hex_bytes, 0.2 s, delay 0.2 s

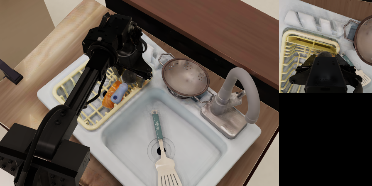R -18 641 351, 9 99 -4, 86 -10 -50, 46. Camera 746, 0 90 44, 100 0 0

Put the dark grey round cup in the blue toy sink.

7FD7FB80180080D7FCFFF
